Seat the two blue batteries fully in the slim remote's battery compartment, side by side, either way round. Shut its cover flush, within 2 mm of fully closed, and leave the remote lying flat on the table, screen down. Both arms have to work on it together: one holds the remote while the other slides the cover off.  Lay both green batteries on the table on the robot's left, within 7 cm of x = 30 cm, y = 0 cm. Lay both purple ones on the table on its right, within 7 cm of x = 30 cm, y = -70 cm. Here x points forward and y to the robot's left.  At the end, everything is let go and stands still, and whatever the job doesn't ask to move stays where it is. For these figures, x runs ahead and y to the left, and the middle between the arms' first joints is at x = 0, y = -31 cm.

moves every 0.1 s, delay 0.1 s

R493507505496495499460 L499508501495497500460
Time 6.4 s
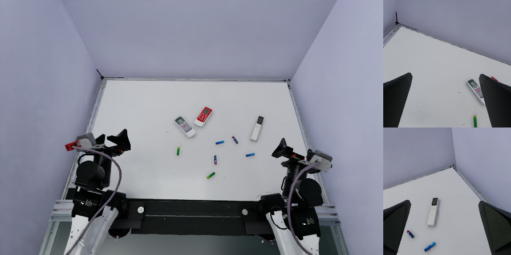C560 R592668331536488592593517466095 L427671343491492599593465506094

R486514509491491497460 L498516501491495500460
R477525517484486495460 L514527504483499501460
R471532524478482494468 L527534506477504502469
R464541531470477492473 L544541508470508504473
R460547536465474490487 L551543508466509505486
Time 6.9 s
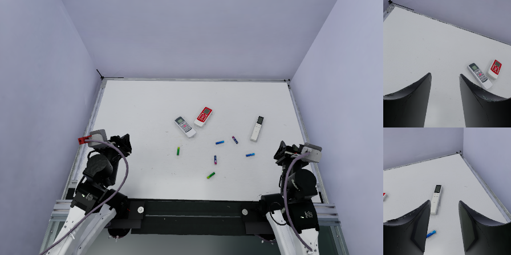C560 R587677337525503597596509475032 L435681345498511599595470506033

R457551538461471489500 L554547508463509507500
R455551539460469489500 L556550508461509508500
R454549538460468490500 L555551507460509508500
R454548538460468491500 L559549506459510507500
R455542538463469492500 L560545506461510505500
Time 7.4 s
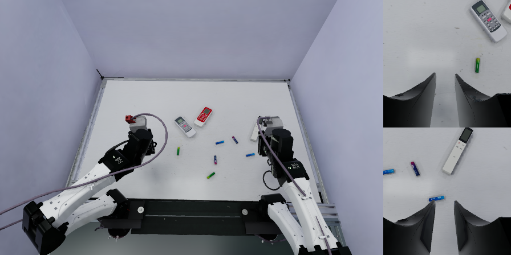C560 R571708353496567574599491513025 L459707350503567575600492503026

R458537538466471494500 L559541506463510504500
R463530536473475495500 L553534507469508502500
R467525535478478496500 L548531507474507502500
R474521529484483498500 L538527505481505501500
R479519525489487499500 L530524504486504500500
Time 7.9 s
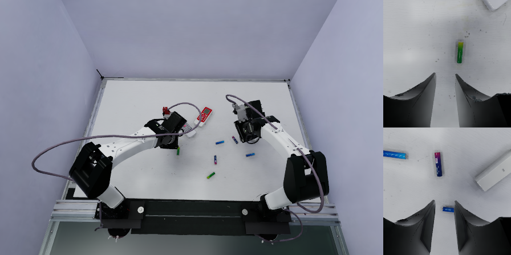C560 R557727367485592536590497544025 L478726355502591542600501494026

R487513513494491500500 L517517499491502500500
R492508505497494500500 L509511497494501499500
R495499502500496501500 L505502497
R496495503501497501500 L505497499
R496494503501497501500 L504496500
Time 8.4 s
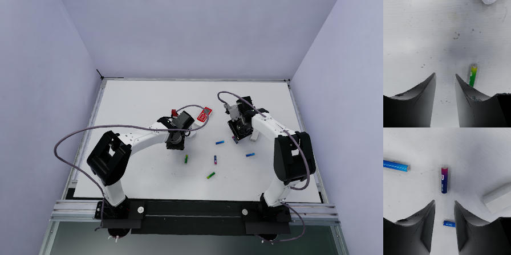C560 R555733369485595528587500549025 L481732355501594534600501492026

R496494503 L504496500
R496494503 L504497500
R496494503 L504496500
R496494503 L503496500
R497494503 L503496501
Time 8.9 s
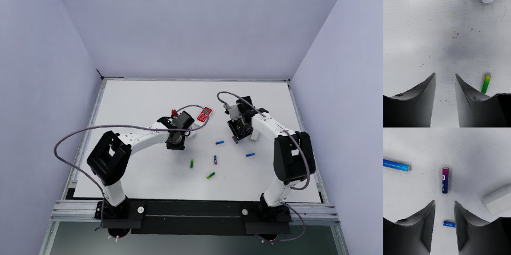C560 R555733369484595528587500550025 L482732354502594534600501492026

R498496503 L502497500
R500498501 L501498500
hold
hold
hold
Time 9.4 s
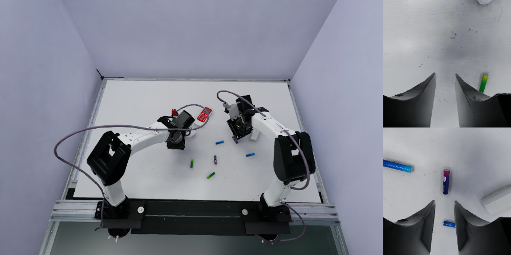C560 R554732370483594528586500551025 L482731355503594534600500493026

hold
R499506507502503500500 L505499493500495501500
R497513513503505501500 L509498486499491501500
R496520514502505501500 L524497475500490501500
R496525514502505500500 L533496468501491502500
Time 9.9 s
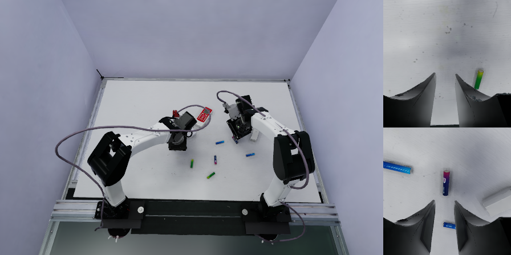C560 R554734371483595528587501550025 L486730351503595532600498496026

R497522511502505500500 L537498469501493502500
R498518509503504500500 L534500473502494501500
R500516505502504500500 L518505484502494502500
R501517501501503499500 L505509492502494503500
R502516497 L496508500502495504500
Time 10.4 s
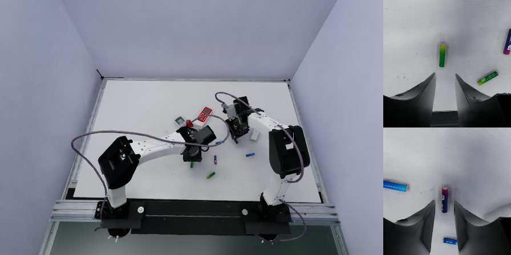C560 R552739374483594529587501549025 L501730339504595532600497497026

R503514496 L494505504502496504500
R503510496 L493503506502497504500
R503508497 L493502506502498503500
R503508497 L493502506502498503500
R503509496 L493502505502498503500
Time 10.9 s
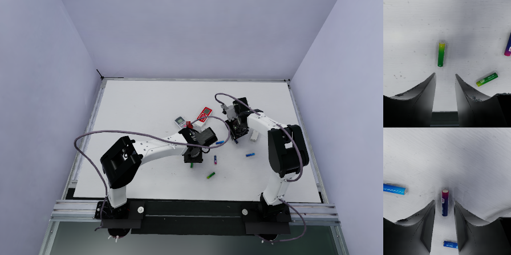C560 R552741374483594529587501549025 L501731338502595532600498500026

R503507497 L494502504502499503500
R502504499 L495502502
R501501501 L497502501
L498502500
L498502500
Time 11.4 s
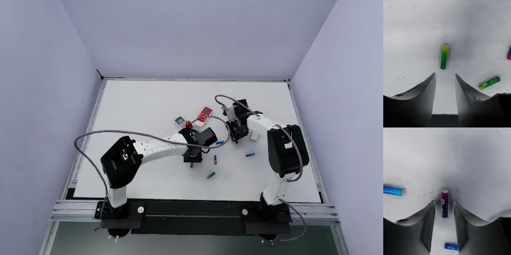C560 R553742373484594529588501547025 L500731339500594534600500501026

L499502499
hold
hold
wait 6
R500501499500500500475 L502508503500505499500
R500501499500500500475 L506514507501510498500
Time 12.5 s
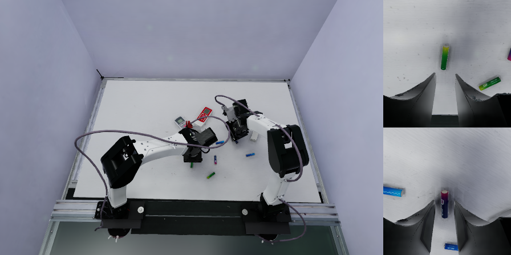C560 R553742373484594529589500547020 L500731339500594534600500501026

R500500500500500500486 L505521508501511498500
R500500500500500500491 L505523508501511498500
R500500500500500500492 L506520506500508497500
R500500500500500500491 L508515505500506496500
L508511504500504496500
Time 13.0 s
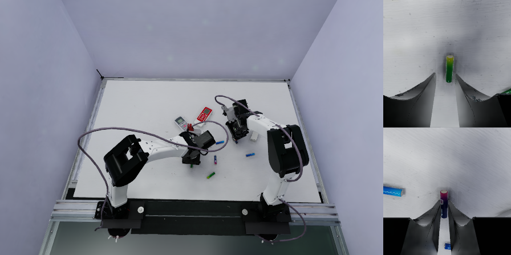C560 R553743373484594529589500547009 L498740340500594534600503492026

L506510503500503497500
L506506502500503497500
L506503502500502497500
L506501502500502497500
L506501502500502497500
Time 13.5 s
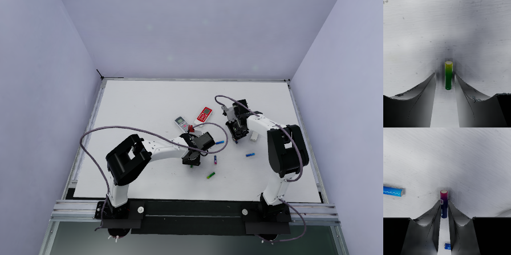C560 R553743373484594529589500547009 L498742341501594534599503490026

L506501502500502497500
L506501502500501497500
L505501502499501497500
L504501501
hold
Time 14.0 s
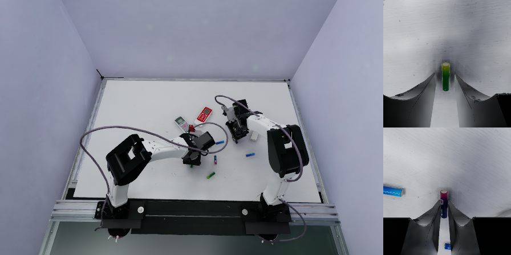C560 R553743373484594529589500547009 L500742341503594534599501489026

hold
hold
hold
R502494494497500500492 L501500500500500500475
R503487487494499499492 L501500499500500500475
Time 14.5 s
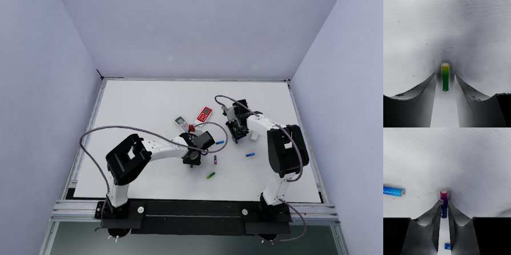C560 R553743373484594529589500547009 L500742341504594534599500488020

R506470490496498499492 L499500499500500501486
R508453493498497500492 L497500499500500501492
R525444499502498501491 L497500499500500501492
R540439506507500502491 L497500499500500501492
R564454502507503502491 L497500499
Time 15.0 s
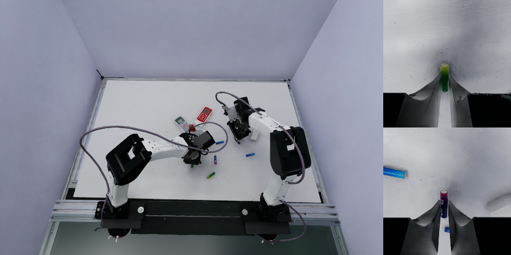C560 R558734370486596526588501547009 L501742341505594534599499488009

R577470496505505501491 L497500499
R580485491503505501491 L497500499
R578496486502504501491 L497500499
R568501487502503501491 L497500499
R559502492503503501491 L497500499
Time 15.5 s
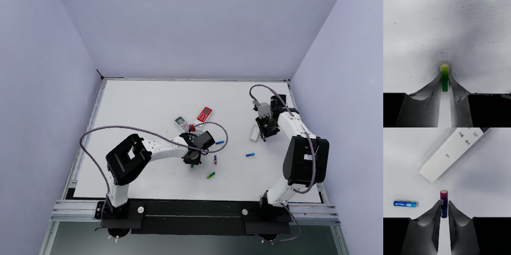C560 R588730369490595530594499534009 L501742341505594534599499488009

R542506497504501501491 L498500499
R530513501504500502491 L498500499
R515521501503498502491 L498500499
R505524501502497503491 L498500499
R501518504503497502491 L498500499
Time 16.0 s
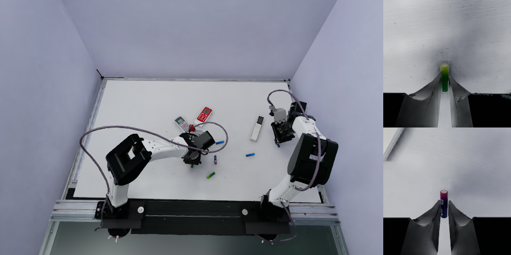C560 R603737364492595529596499529009 L501742341505594534599499488009

R500511507504498502491
R501507508504498502491
R500506506503499502491
R500504505503499502491
R500501504503499502491
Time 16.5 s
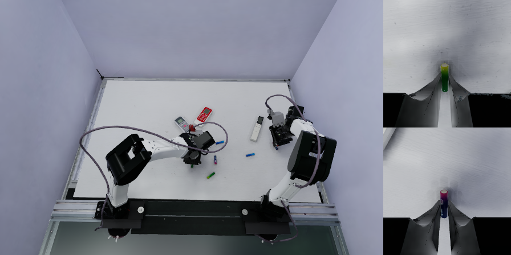C560 R602741364492595529596499530009 L501742341505594534599499488009

R500499505503499502491
R500498505503499502491
R500498504502499502491
R500498504502499502491
R500498504502499502491
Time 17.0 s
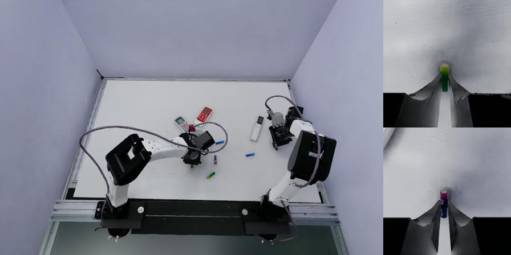C560 R602742364491595530595500530009 L500742341505594534599499488009

R501498503
R502498503
R501498502
R501498502
R501498502
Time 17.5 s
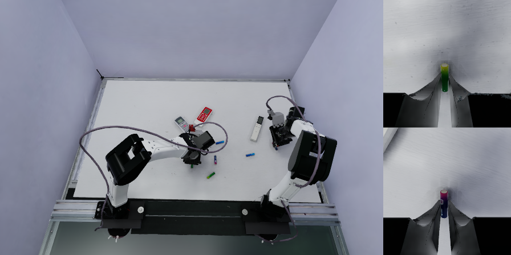C560 R602742365489594531595501531009 L500742341505594534599499488009

R501498502
R501498502
R501498502
R501498502
R501498502
R501498502
R501499502
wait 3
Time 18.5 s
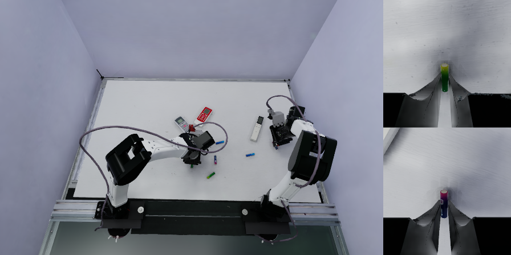C560 R602741365489594531595501531009 L500742341504594534599500489009

hold
R500500500500500500516 L494493496498500503492
R500500500500500500516 L488485492496500505492
R498493493497501501515 L489465495497502503492
R495487487494501502500 L496446501499503499492
R494470488495504502500 L490435516503503493492
R493455490497507501500 L483430529507502487492
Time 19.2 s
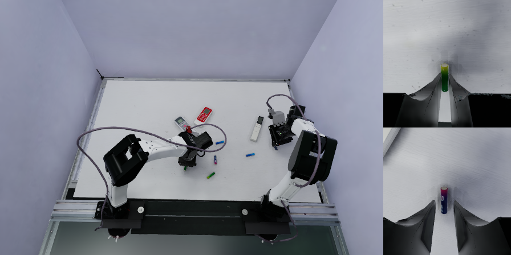C560 R602739365489595529595502530024 L492736338495596529599509487009

R477448490500511500500 L457447533506500488492
R462447488503513499500 L439467530504500491492
R439463478501514499500 L428488524501502494492
R426480470499515500500 L429497524501503494492
R421500461496518501500 L433496529503504492492
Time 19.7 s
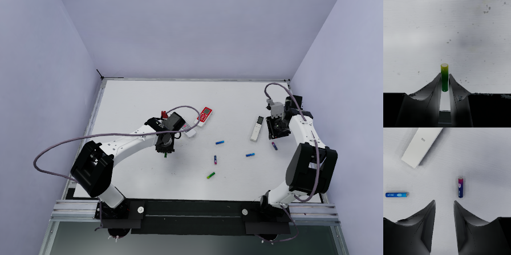C560 R590722366491593537597500523024 L466725347494595531600507496009

R422510456494520501500 L436494535507504491492
R426512459495521500500 L438492541509503491492
R428510463497521499500 L437493543511503492492
R430509466499520499500 L443495545512503493492
R432509468500519498500 L448499545513502494492
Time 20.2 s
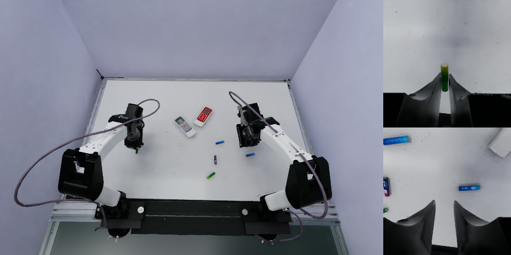C560 R551723353492594533599504514024 L429727354492596527600506507009

R440512473500517498500 L464509541512503494492
R446515479500514498500 L476518537511504495492
R460518487501512497500 L492522530510505495492
R471518493503510497500 L501523525510505495492
R487518497503508497500 L506516526511505495492
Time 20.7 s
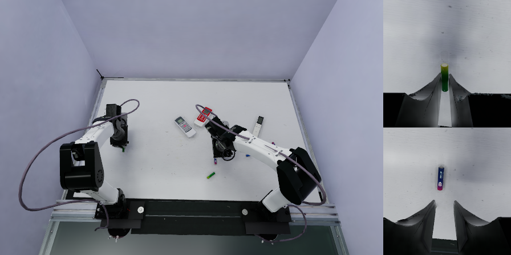C560 R529729343495595530600503508024 L417735357492596526599506510009

R498516501504507497500 L506510528511504495492
R504510503504506497500 L506504529511503495492
R507508502504504497500 L506503528511503495492
R509508499502503496500 L506500525510502495492
R510508498502503495500 L506498524510502495492
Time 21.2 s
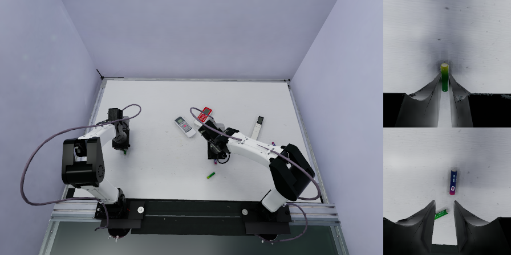C560 R525732343495595532600504503024 L417742357493596526600505508009

R511508497501502495500 L506495525510502495492
R511508497501502495500 L506495525510502495492
R510507497501502496500 L506495524509502495492
R506504499501501497500 L506495524509502495492
R503501500 L505495522509502496492
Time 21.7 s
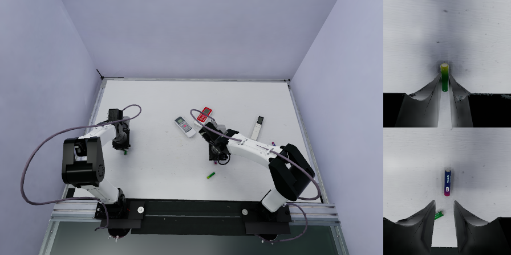C560 R527734342499595532600500501024 L417742358494596528600503508009

L504494519507502497492
L502494515506502498492
L500495510504501500492
L499495507
L499495505
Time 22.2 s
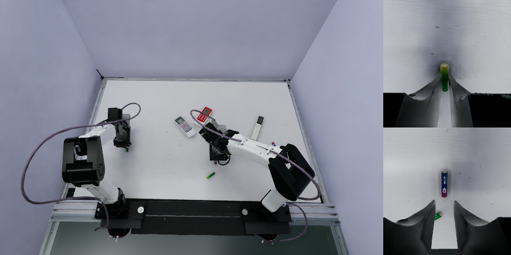C560 R528734343500594533600500501024 L419742362498594533600500506009

L499496503
L499497501
hold
L499500498
L499500497
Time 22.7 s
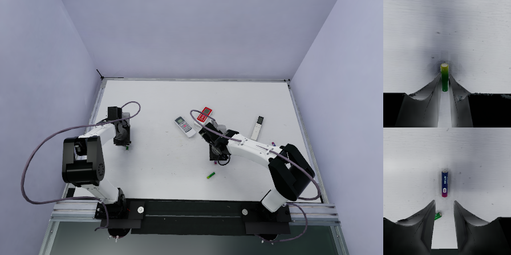C560 R528734343500594533600500501024 L418741363498594535600500506009

L499500498
L500500498
L500500498
L499500498
L499500498
L500500498
L500500498
R498505505501500501500 L500500498
R497510511
R498515513501501501500
R499519512
R502520509
R503519507
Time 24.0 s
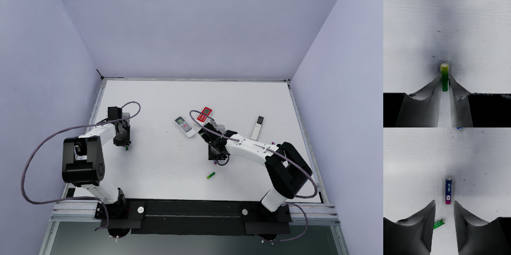C560 R526737345499594534600501501024 L418741363498594534600500506009

R502516505499501499500
R503515503
R503512503
R504509502
R503507503
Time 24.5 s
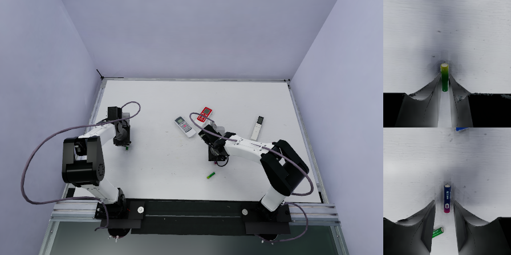C560 R527741345499594534600501501024 L418741363498594534600500506009

R503506503
R504506502
R504507502
R504506502
R502504501
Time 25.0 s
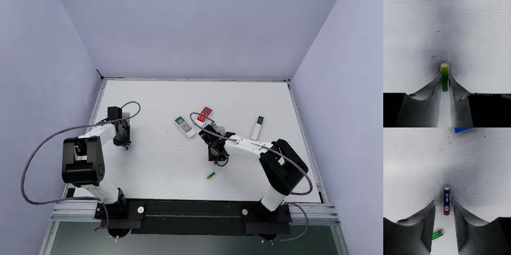C560 R527742346500594534600500500024 L418741363498594534600500506009

hold
hold
hold
R500500500499499500475
R500500500499499500475
R499500500499500501485
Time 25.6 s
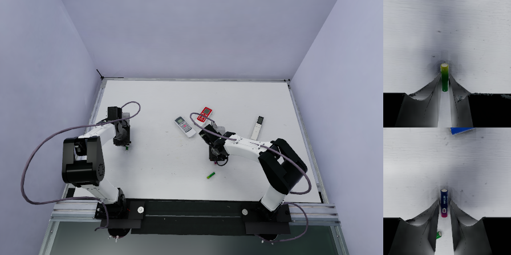C560 R528742346501594534600499500009 L418741363498594534600500506009

R498500500499500501491
R498500500499500501491
R498500500499500501491
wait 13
R504493494497500498491 L500500499500500500517
R509485488494500496491 L500500499500500500517
R511466491495501497491 L501494492496500499515
R511446497497501499491 L502487485493500499500
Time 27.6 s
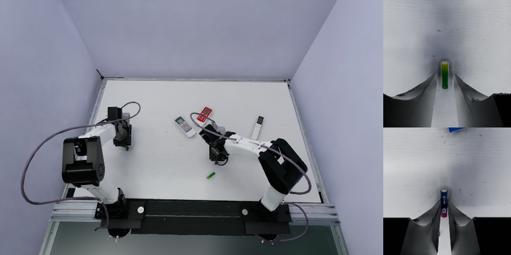C560 R529742344502595531600498500010 L418741363498594534600500506024

R523437511502507502491 L504469488495500499500
R536435520506511504491 L507451496499500500500
R563456520504517502491 L523444502504505500500
R579474518502521500491 L539447499505509500500
R586488517500523500491 L562467485502515500500
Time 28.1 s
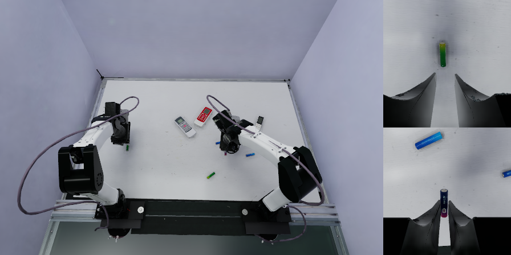C560 R542726352505594534599501484010 L422728360499594533600500503025

R588498514499523499491 L573483476499517500500
R585501513499522500491 L578494472499518500500
R581501516501522500491 L577501469498518500500
R571503520503519500491 L575506467498518500500
R563508523504517500491 L575507467498518501500
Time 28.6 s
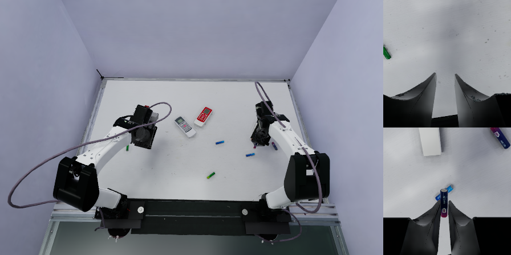C560 R582726359518594527584500445010 L456722349512593534595500468025

R544514522505511500491 L575508468498518501500
R532517522506507500491 L576508471498518501500
R515518517505503500491 L579505476500518501500
R505523509 L583501480502519499500
R500521503 L585500480502519499500
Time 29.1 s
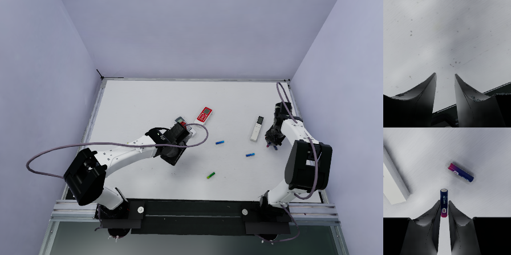C560 R595735363522594525576500435010 L485725333519595525579500439025

R499516502501499500491 L585501481502519498500
R499509505 L581504484503517497500
R499507505 L574506485503515497500
R499505502 L559513490502511497500
R499502501 L547517494502508498500
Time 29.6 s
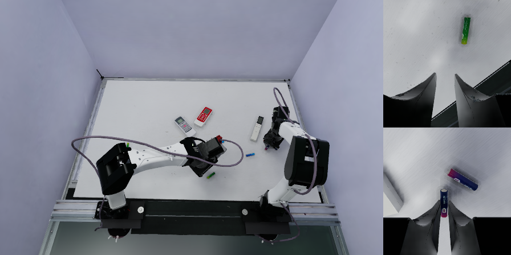C560 R595741362522594525576500435010 L511727324526595520563499422025

R499500502 L528520499502504499500
R499499502 L516518502501503499500
R499499501 L512511503
L510507504
L507507503
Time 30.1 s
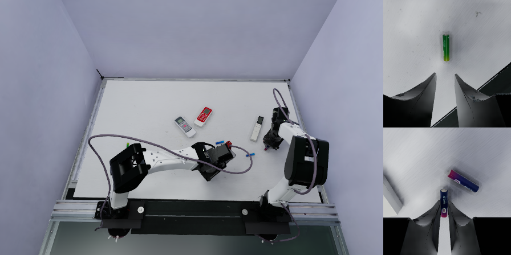C560 R595741362522594526576500435010 L519732322527594519559499419025

L506508502
R499498501 L505508502
R499498501 L505508502
R499498501 L504507502
R499498501 L503504501
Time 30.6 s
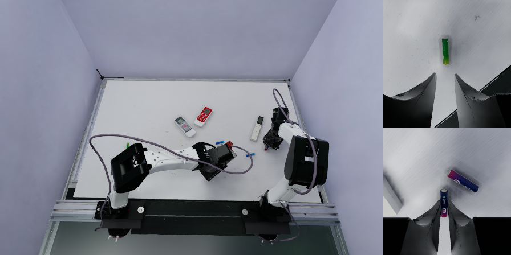C560 R595742362522594526576500435010 L519733323528594519559499419025

R499498501 L503500501
L503498501
L502498501
L502498500
L502498500
L502498500
L502498500
L502498500
L501498500
hold
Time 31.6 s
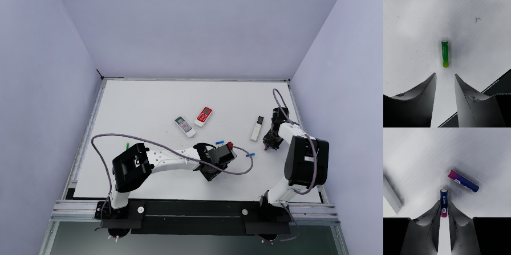C560 R595742362522594526576500435010 L520734323528594519558499419025

hold
hold
R500499500500500500535 L505504503501499500500
R500499501500500500535 L510509507501498499500
R499492494497500501530 L512515509
R498485488494499501500 L511519510
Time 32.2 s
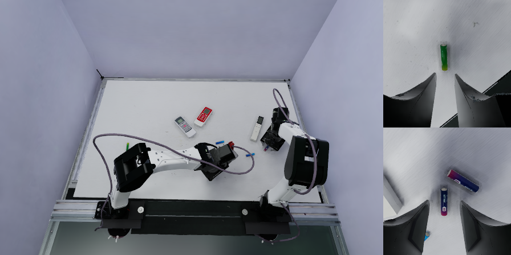C560 R595741362522594526576500435043 L522735324528594519558499419025

R496471496495497501500 L507517508
R496459508498494501500 L505513508
R491462530499488501500 L503510506501498499500
R485472544498483502500 L500510505
R480489552496480502500 L498509504
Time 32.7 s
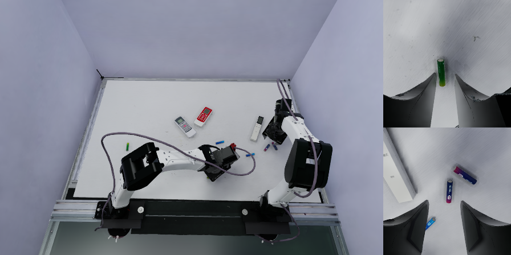C560 R594729368520594529580502440043 L525740325528594519558499419025

R478507552492480502500 L496508504
R482516542491483501500 L495507503
R485515537494486501500 L493507502500498502500
R491515522495490501500 L493507501499498503500
R494516511495494501500 L493507500499498503500
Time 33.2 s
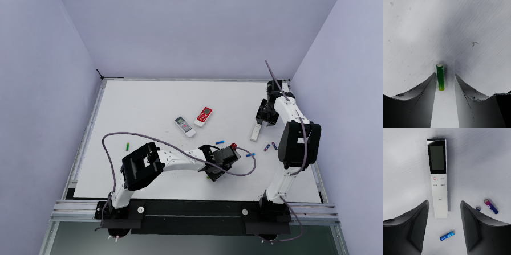C560 R587727390512594532591503458043 L526741325529593520558499419025

R497515502495496500500 L494505500
R497513500495498500500 L494503500
R498510500496498500500 L496500500
R498509500496498500500 L496500500
R498510500496499500500 L496501500
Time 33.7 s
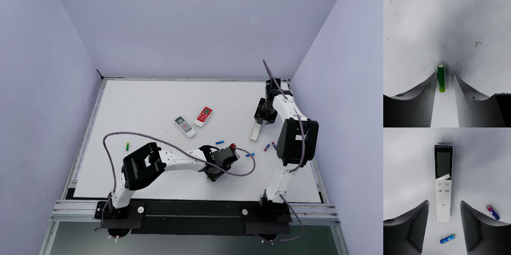C560 R587728391511595531592502460043 L525742325528594520559499419025

R498510500497499500500 L496501500
R498509500497499500500 L496500500
R499506499 L496500500
R500502499 L496501500
L496500500
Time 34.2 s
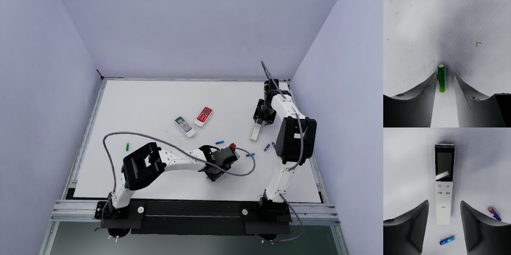C560 R586731391511596528592501461043 L525742325528594520559499420025

L497500500
L497500500
L497500499
L498500499
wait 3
R501504504501502500500 L499500499500501500475
R502510508501503500500 L499500499500501500475
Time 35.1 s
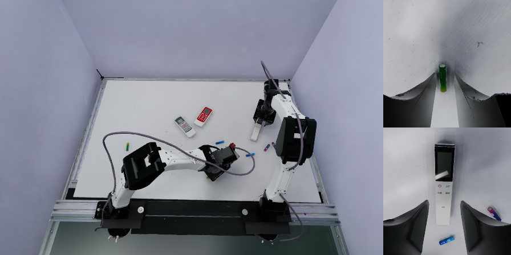C560 R586731391511596527592501461043 L525742325528594520560499420020

R502514509501503500500 L499500499500501500485
R503519510501503499500 L500500500501501500492
R502518509502503499500 L500500500501501500492
R502516508502503499500 L500500500501501500492
R502515505502503499500
